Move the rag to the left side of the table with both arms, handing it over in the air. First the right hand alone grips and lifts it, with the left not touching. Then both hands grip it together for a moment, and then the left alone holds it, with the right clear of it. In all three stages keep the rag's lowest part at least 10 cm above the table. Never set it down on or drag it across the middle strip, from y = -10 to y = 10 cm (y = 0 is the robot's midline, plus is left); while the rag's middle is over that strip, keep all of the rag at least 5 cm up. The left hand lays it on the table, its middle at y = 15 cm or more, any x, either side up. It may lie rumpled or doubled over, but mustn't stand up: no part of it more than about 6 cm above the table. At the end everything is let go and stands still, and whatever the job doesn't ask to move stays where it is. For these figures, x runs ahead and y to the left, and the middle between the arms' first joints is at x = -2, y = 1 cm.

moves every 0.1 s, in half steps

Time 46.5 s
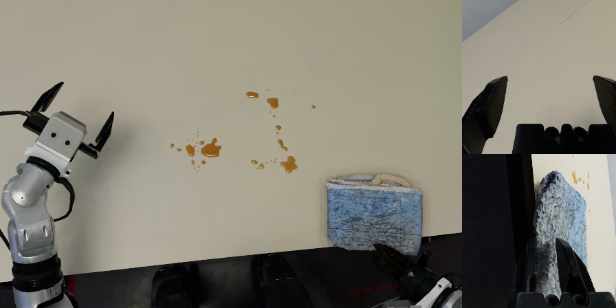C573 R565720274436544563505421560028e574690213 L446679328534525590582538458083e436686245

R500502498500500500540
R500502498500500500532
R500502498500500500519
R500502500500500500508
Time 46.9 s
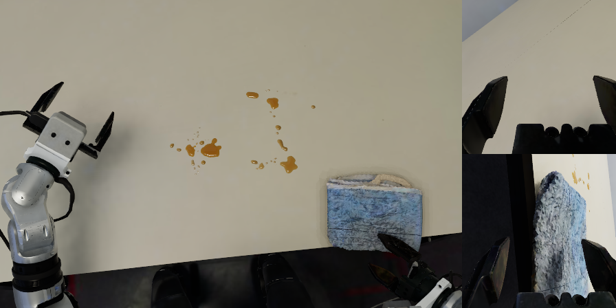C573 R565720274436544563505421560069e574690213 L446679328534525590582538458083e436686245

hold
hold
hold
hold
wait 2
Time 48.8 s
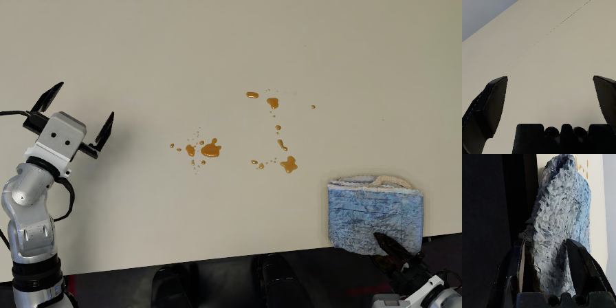C573 R565724278443542570506416555036e571694215 L446679328534525590582538458083e436686245

R496488502496498500486
R496492500496498500468
R498498500498500500474
R498500500498500502486
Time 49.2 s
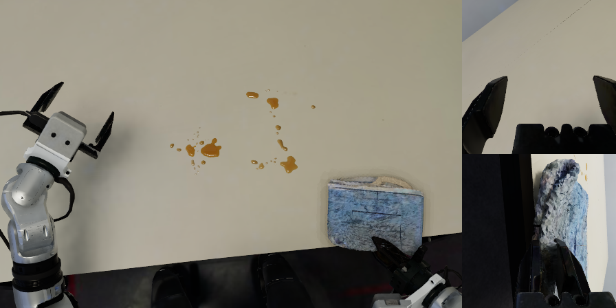C573 R565722278442543569504417555012e572693214 L446679328534525590582538458083e436686245

R498502498498500502489
R498502498498500502490
R500504498498500502490
R500504498
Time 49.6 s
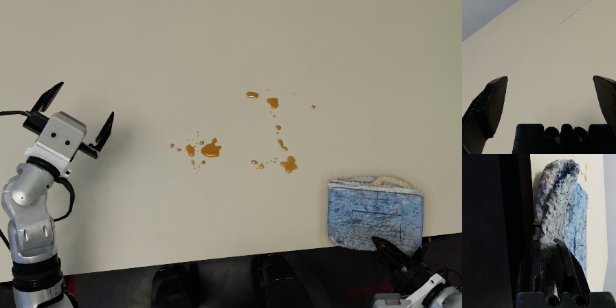C573 R565722278442543569505417555011e572693214 L446679328534525590582538458083e436686245

R500504498
R500504498
R500504498
R500504498
R500504498
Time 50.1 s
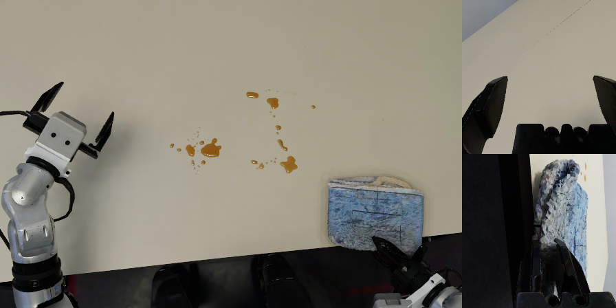C573 R565722278442542569505417555011e572692214 L446679328534525590582538458083e436686245

R498504498
hold
R495486510 L515480491502510506500
R491470521496496502490 L527458482503522512500
R483438545496494504490 L548426467507538520500
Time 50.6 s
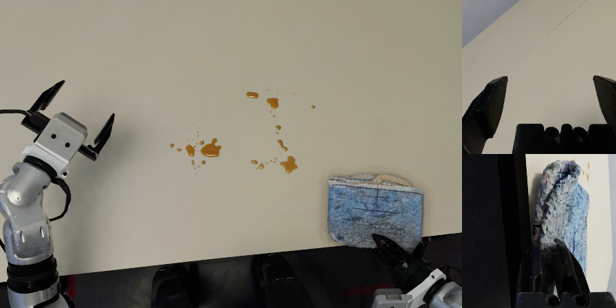C573 R565721280441546567504419559011e574691214 L448675326540526588577543453083e435683245

R478412563499492508490 L563412458508548525500
R469388576499490512491 L573406453512552527500
R465382580497488514491 L579414451512554527500
R455374581497488516491 L585424451512554525500
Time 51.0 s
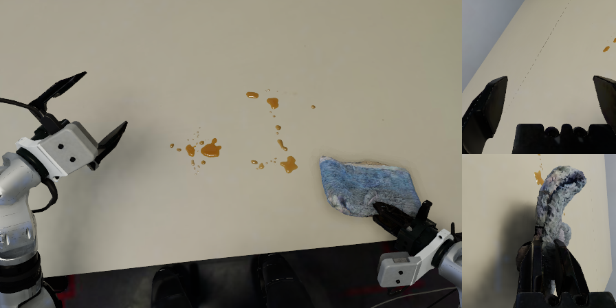C573 R561704292436547561502422562010e581684221 L461657318560528575551559437083e432674249

R449374577495488516491 L587430452512554525500
R441376570493488516491 L591442454514554525500
R438376566493488516491 L595448456515552523500
R432380562491488513491 L587458462513546519500
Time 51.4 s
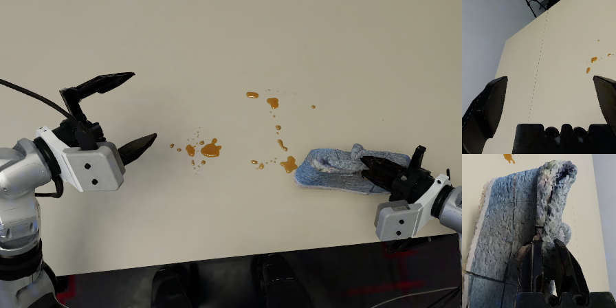C573 R550682305428544553501424565010e586675237 L477644310577531556520572433083e434666255

R428384557489488513491 L578466467511542517500
R423392551487488511491 L558480476507532510500
R419398549485488511491 L543486485506524506500
R405414538483488509491 L522496493502512504500e500484500
